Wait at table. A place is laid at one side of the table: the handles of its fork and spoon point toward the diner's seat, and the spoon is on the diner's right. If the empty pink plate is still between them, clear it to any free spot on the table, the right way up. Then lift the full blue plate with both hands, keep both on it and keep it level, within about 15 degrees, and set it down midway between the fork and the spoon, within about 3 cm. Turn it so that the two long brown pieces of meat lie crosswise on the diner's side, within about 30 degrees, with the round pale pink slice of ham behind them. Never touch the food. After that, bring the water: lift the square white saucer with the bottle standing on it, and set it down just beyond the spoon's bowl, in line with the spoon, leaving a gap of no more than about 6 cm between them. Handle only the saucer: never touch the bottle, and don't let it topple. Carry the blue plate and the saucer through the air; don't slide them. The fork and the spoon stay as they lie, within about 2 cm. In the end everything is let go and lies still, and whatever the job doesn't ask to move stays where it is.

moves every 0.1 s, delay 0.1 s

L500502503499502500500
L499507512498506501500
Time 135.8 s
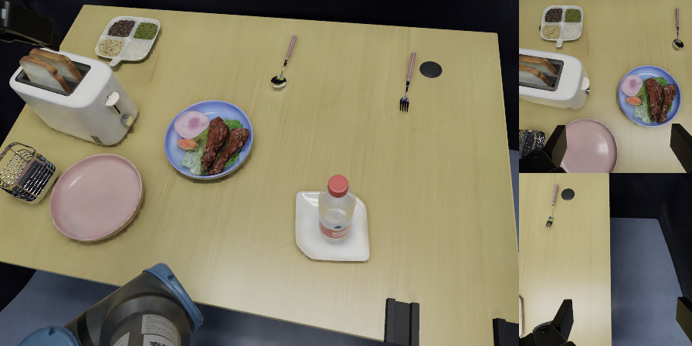C563 R610587303509588546598500481088 L417583343508587549598502481088

L499516525495513501500
L499526539493519502500
L502538550492525502500
L507550558491530502500
L514563563490534501500
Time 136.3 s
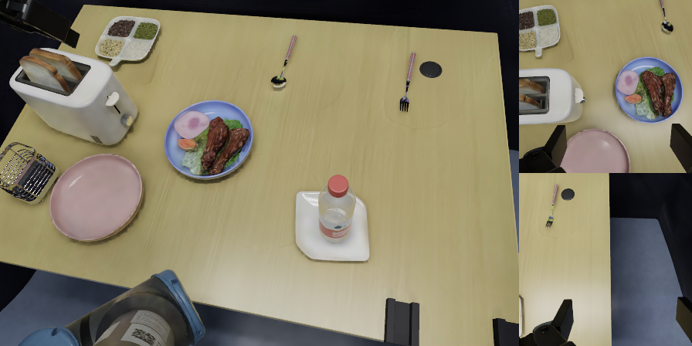C563 R610587303509588546598500481088 L419600363520593532585500447088

L522576564489536500500
L530588561490537500500
L537596554491538499500
L542601545491537498500
L544600535492534497500
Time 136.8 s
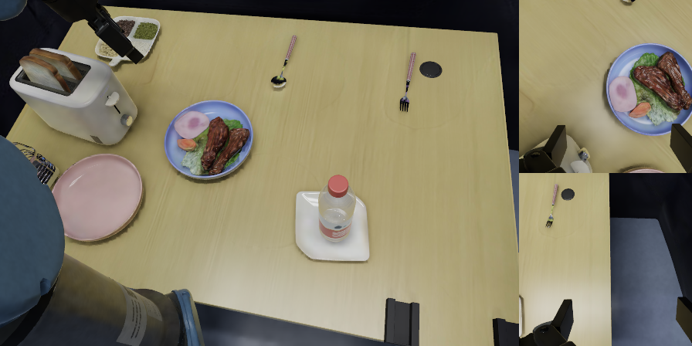C563 R610587303509588546598500481088 L432637386531595504546489412088

L543594525493530497500
L538581515494525497500
L530563508495519498500
L519540503497512499500
L508518502499505500500
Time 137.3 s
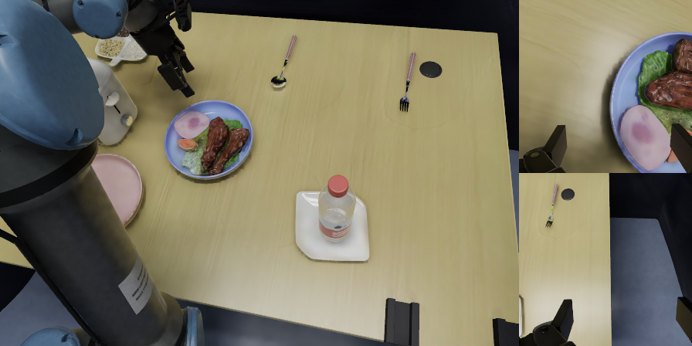C563 R610587303509588546598500481088 L448671393533593483510479403088

L502504501
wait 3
R498501503
R493503510500501501500
R485506521499503503500
R476509532499504505500
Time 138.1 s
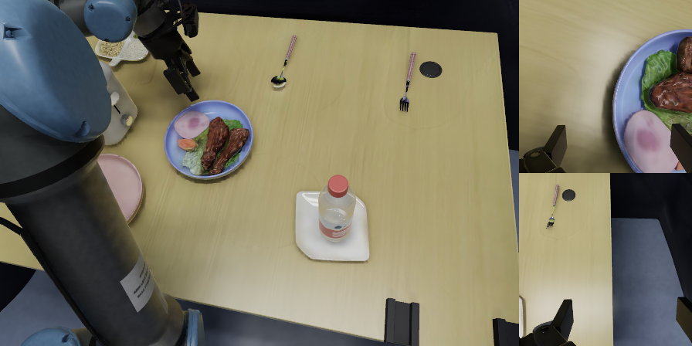C563 R608588306508588546598501479088 L448672393532593483509479403088

R466513542498505507500
R456517549498506508500
R446523554497507508500
R436528556497508508500
R426534556496509509500
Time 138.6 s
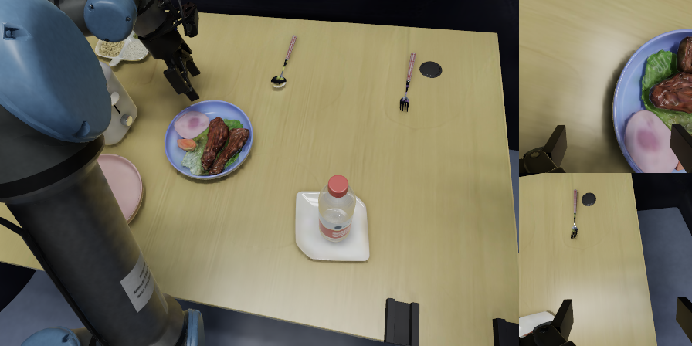C563 R587597328502591542595512470088 L448672393532593483509479403088

R416540555496510509500
R408546550495511509500
R402551543495511508500
R398556535495512508500
R395561526495511507500
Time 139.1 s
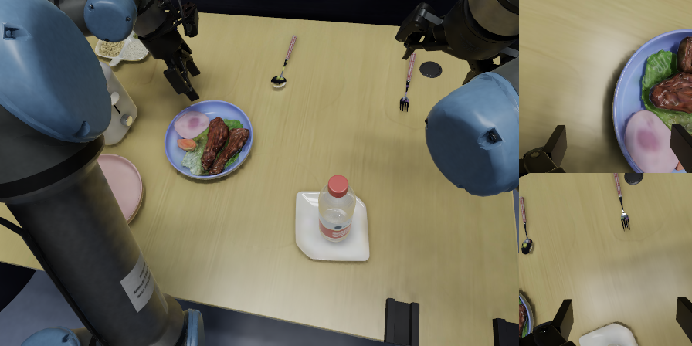C563 R545618350496594535585521453088 L448672393532593483509479403088

R396564517495511507500
R398566507495511506500
R403566498495511505500
R409565491495510504500
R419561487495509504500
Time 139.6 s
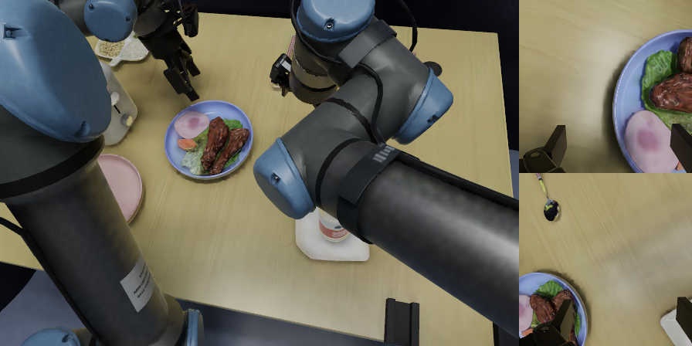C563 R500648353493596528574524437088 L448672393532593483509479403088

R429556483496509503500
R440549482497508502500
R452541483498506501500
R466531487498504501500
R480519491
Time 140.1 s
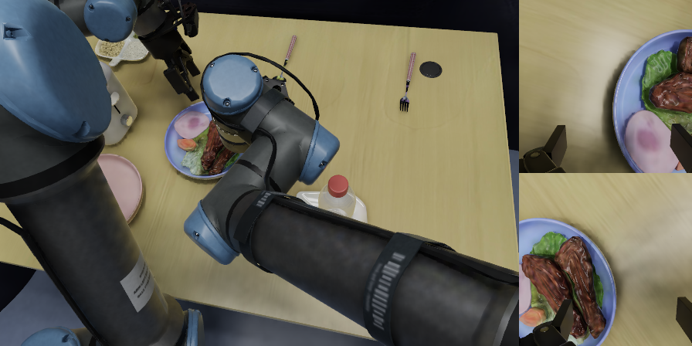C563 R474670346493597524565523428088 L448672393532593483509479403088

R491508496
R497501499
hold
hold
hold
R498502501500500500460 L503504500500502501460
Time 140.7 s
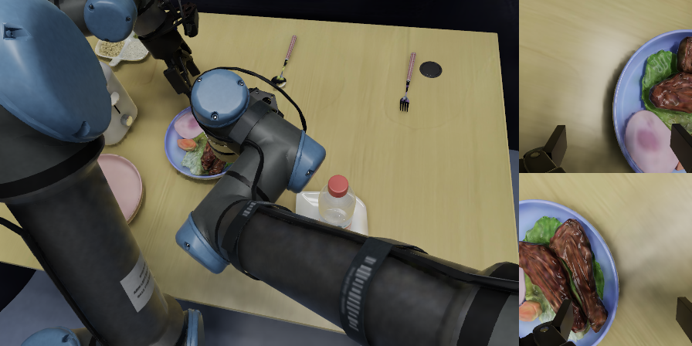C563 R472672345493597524565523427088 L448672393532593483509479403088

R496504501499499500460 L505507501500504502460
R497507502499499500460 L506510500500503501460
R498508502500499500460 L504509500500501500460
R501509502500500500462 L503510498500500500466
R501509502500500500472 L503511498500500500475
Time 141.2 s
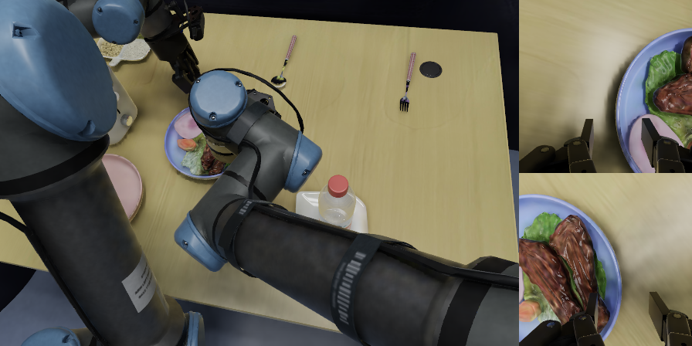C563 R471674345493597524565523428039 L450675394530594483507480402028

R500510502500500500481 L503512497499500500491
R500511503 L503512497
R500512503 L504512497
R500512503 L504511497
R501509502 L503509497
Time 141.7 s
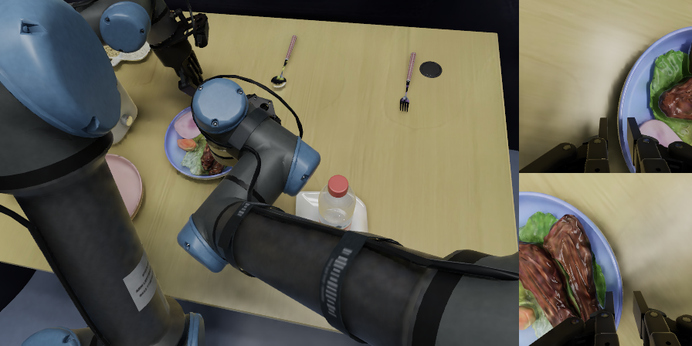C563 R470679346493597524565523428019 L451679393530594482507479402019

R501508502 L503509497
R500507502 L503509497
R500507502 L503508497
R500505502 L502506497
R500504502 L502505498
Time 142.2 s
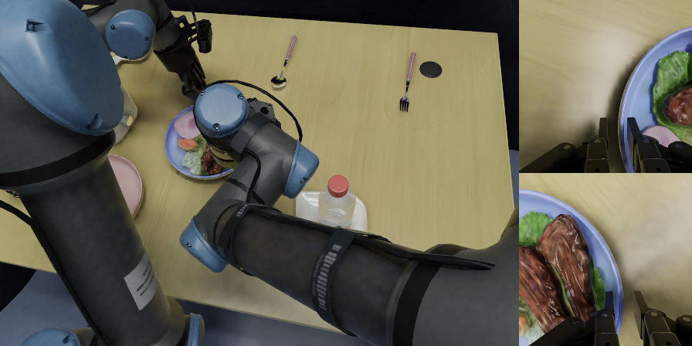C563 R470682347493597524565522428019 L452682393530594482507479402019

R500503502500500500494 L501504498500500500494
R499501502500500500494 L501503498500500500494
R500500501500500500489 L501502497500500500490
R500500501500500500494 L501501498500500500495
R501500501500500500487 L500500498500500500488
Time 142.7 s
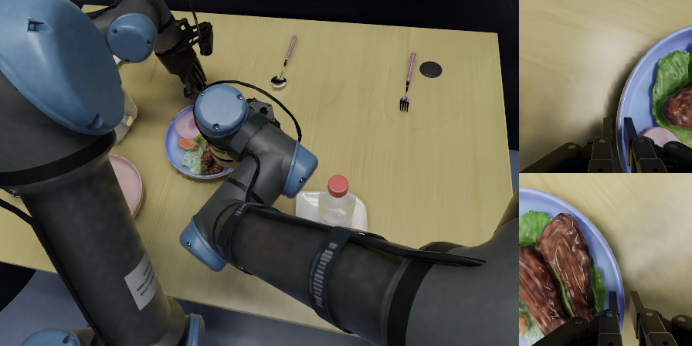C563 R470682348493597524565523428009 L453683392530594482507479402009

R501501500499500500492 L499500500500500500492
R501501499499500500492 L499500500500500500492
R500501498499500500494 L499500501500500500494
R500499498500500499494 L499498501500500500494
R500497498500500499494 L499496501500500500494
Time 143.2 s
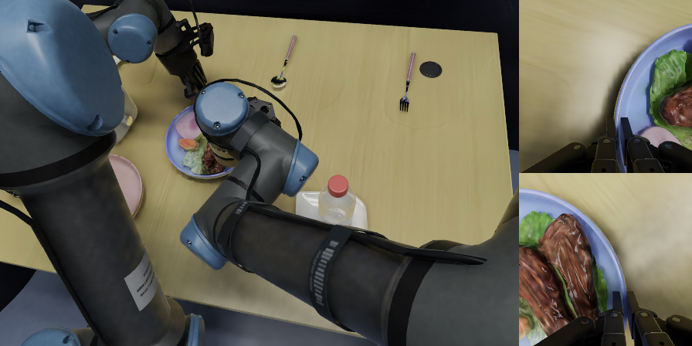C563 R470682348493597524565522428007 L453683391530594482507479403007

R500493499 L499493501
R499489499 L499489502
R499488499 L499487502
R499487499 L499487502
R499491499 L499491502
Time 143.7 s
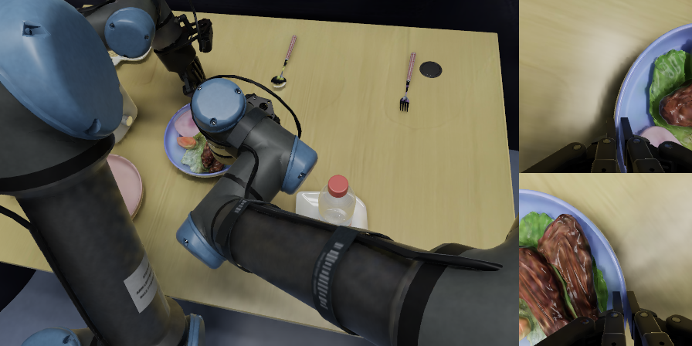C563 R470679348494597524565522428007 L453679391530593481507478403007

R499495499 L499495502
L499499502
L499499502
L499499502
L499499502
L499499502
L499499502
L499499502
L499499502
L499499502
L499499502
L499499502
R501498501 L500498503501499500494
R503496502500498501494 L500496504501498500494
R507494505500496501494 L501494506501496500494
R509492507500495501494 L502493507501495500494
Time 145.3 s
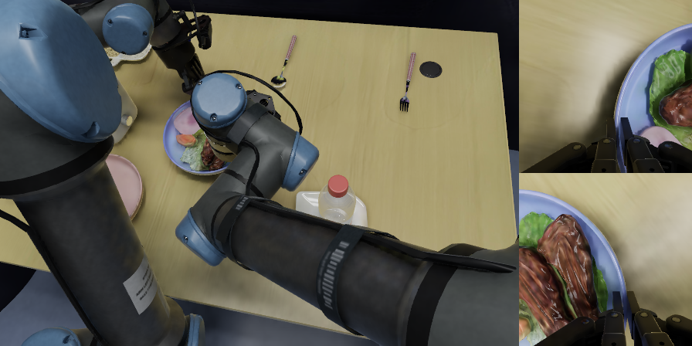C563 R471677349493597524567522429007 L453678392530594482509479403007

R510493509500494500494 L502493508501494500494
R511493509500494500494 L502493508501494500494
R511493509500494500494 L502493508501494499494
R510493509499495500494 L503493508500494499494
R511495509499495500494 L503494508501494500494
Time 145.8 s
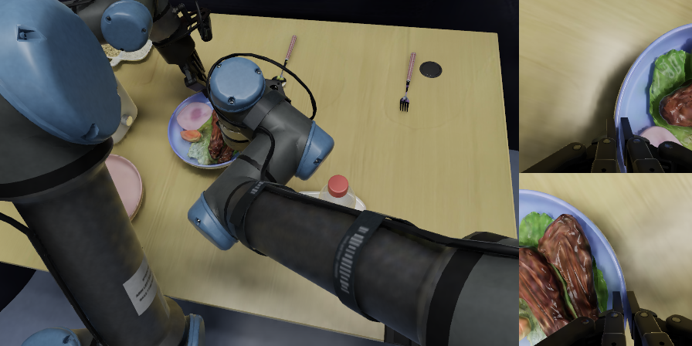C563 R476675353491597523573522435007 L455675394532593485517479404007

R511496509500494501494 L502495508500494500494
R512497509500493500494 L503497507501494500494
R511496509500494500494 L502497507501494500494
R511497509499494500494 L502498507501494500494
R512499509500494500494 L502498506500494500494
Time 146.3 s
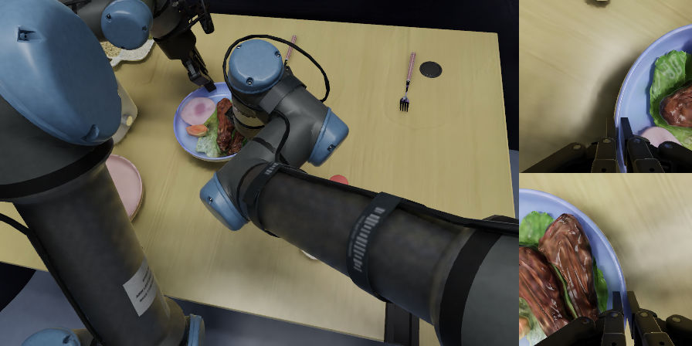C563 R481673358489597522578522442007 L456674397533594488526479406007

R512500510500494500494 L503498507501494500494
R511501510500495500494 L503499507501494500494
R511501510499494500494 L503500507501494500494
R512501509499494500494 L503500506500494500494
R513501510499494500494 L503501506500494500494
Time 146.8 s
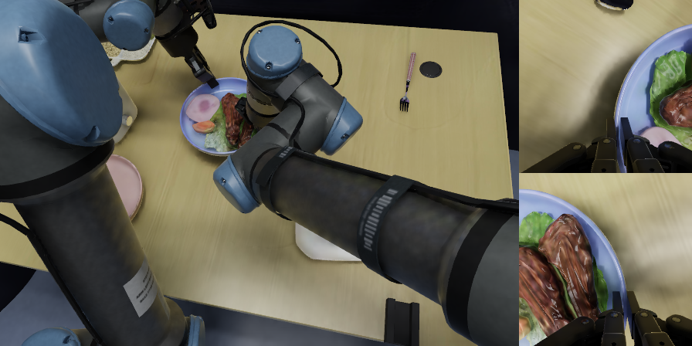C563 R487673363486597520584522451007 L458673399534594492536479409007

R511502509500494500494 L503501506500494500494
R511501510500494500494 L502500507501494500494
R512501510500494500494 L503500506501494500494
R512501510499494500494 L503501506501494500494
R512502509499494500494 L503501505500494500494
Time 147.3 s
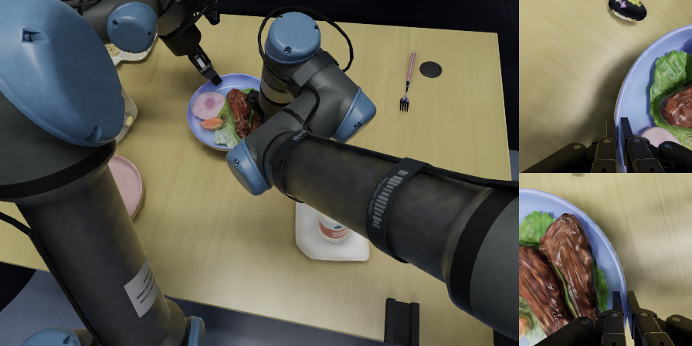C563 R491673367484597520588523458007 L459673401535594495543479412007

R512502509499494500494 L503501505500494500494
R512502510499494500494 L503501505500494500494
R512501511500494499494 L504500506501494500494
R512502509500495499494 L503500505500494500494
R512502509500495500494 L504501504500494500494
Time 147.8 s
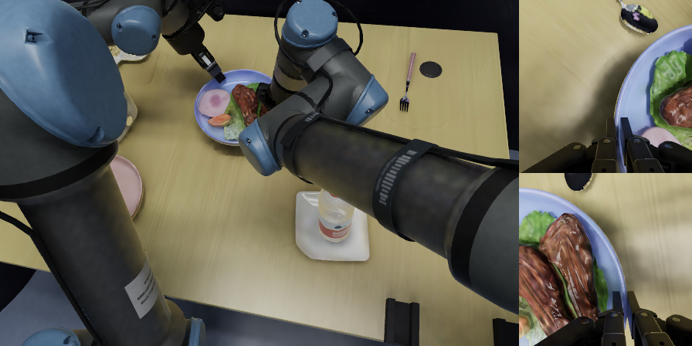C563 R496673372483597518591522466007 L461673403535594498551479416007

R512502510499494500494 L503501504500494500494
R513501511499494500494 L504500505501494500494
R512501510499494499494 L504501505500494500494
R512502510499495500494 L504501504500494500494
R512502510500494500494 L504501504500494500494
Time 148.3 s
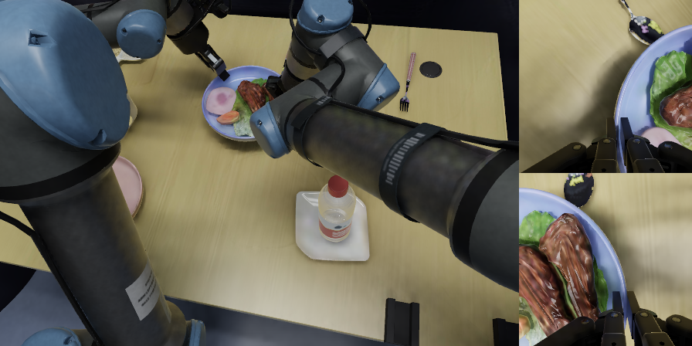C563 R501673377481597516594522475007 L464673404536593501558478422007

R512501511500494500494 L504500505501494500494
R512501510500494500494 L504500504501494500494
R512501510499495500494 L504500504500494500494
R512502510499495500494 L505500503500494500494
R513501511499494499494 L505500504500494500494
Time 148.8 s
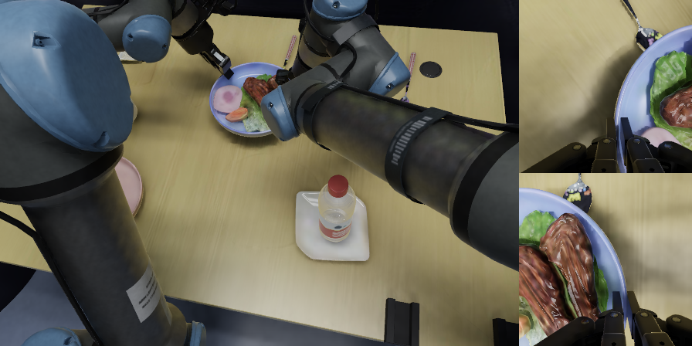C563 R506673382480597514596523483007 L466673406535593504565478427007

R512502510500494500494 L504501504501494501494
R512502510500494500494 L505501504500494501494
R512502511500495500494 L505501504500494501494
R512501512499494499494 L505501504500494500494
R512501511500495500494 L505501503500494500494
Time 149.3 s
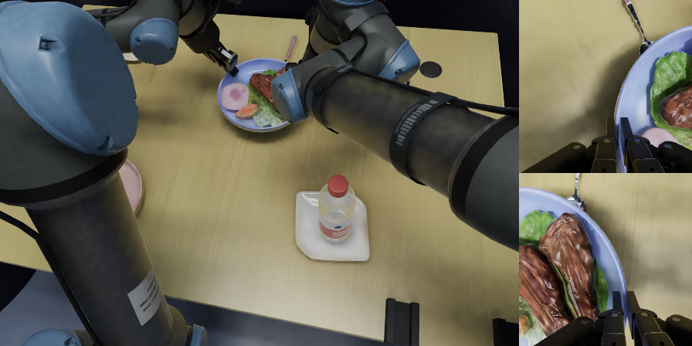C563 R511673387479597512597522492007 L469673407534594508572479434007

R512501510500494500494 L505501503500494500494
R512501510500494500494 L506501503500494500494
R512501512499494500494 L505501503500494500494
R512501511499495500494 L505502502500494500494
R512501511499495500494 L506502502500494500494
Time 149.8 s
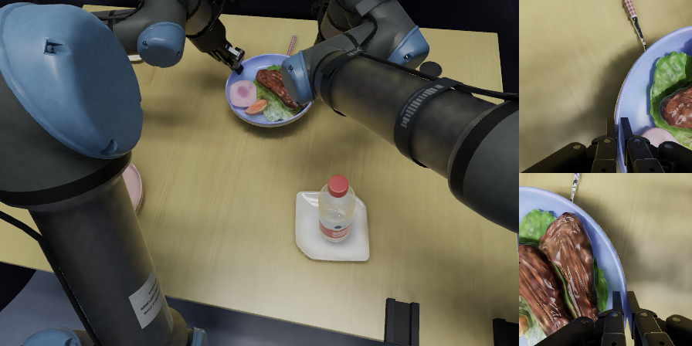C563 R516673392477597510597523501007 L472673408534593511577479440007

R513501510500494499494 L507502502500494500494
R513502511500494500494 L507502503500494500494
R512502510500495500494 L506502502500494500494
R511501511500495500494 L506502502500494501494
R512501511500494500494 L507501502500494501494
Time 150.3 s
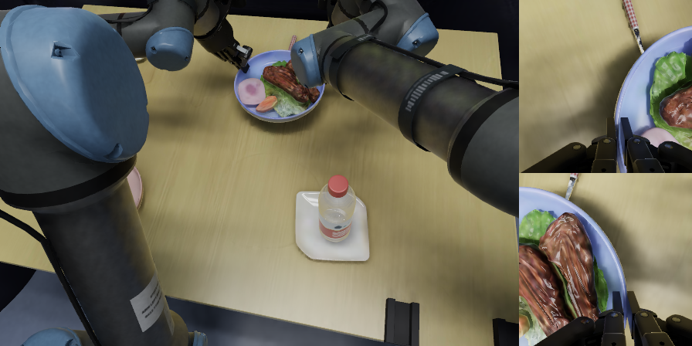C563 R521673397477597508597522510007 L476673409533593514583479448007

R513501512500494500494 L507501503500494501494
R512501511499494500494 L507501503500494500494
R512500511499495500494 L507501503500494500494
R512501511500494500494 L508501503500494500494
R513501511500494500494 L508501503500494500494
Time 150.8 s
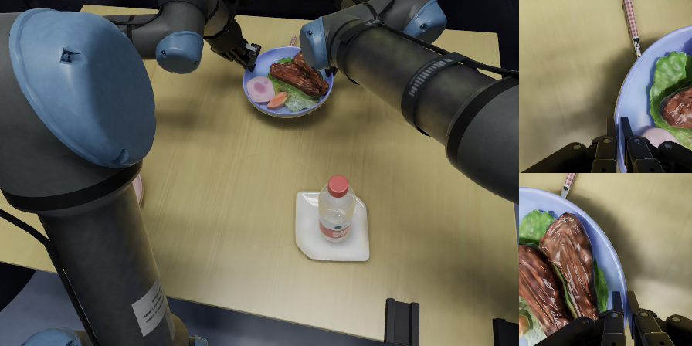C563 R526673402476597506596523519007 L480673410531594517587479456007

R512501511500495500494 L508501503500494500494
R512501511500495500494 L508501503500494500494
R512501511500495500494 L509501502500494500494
R513501511500494500494 L509500502500494500494
R512500510499495500494 L509500502500494500494
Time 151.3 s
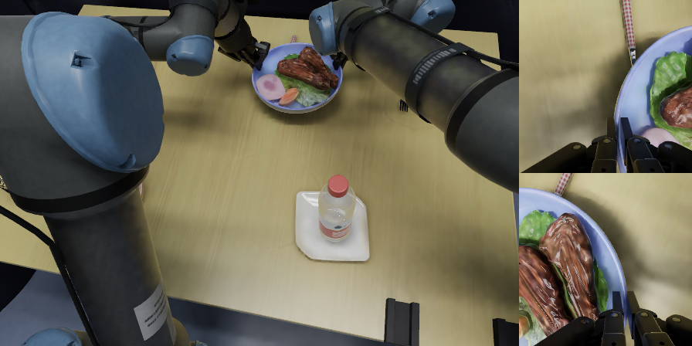C563 R531673407475597504593523527007 L484673411530593519591479464007

R512501510500494500494 L509501503500494501494
R512501511500494500494 L509501503500494501494
R513501511500494500494 L510501503500494500494
R512500511499495500494 L509501502500495500494
R513501510500495500494 L510501502500495500494
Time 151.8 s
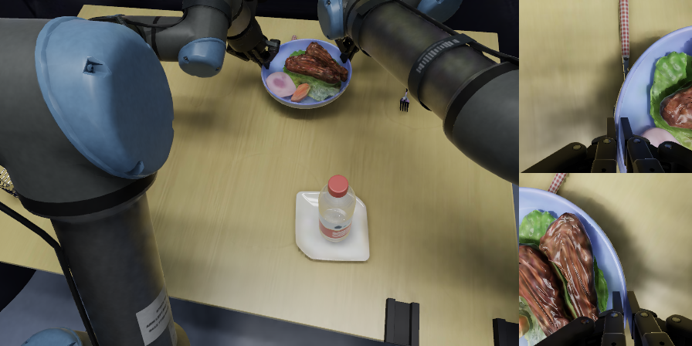C563 R536673412475597501591523536007 L489673411528594522594479472007

R513501511500495500494 L510501503501494500494
R514501511500494500494 L512501503500494500494
R512501511499495500494 L510501503500494500494
R513502510500494500494 L511501502500494501494
R513501510500495500494 L511501501500494500494
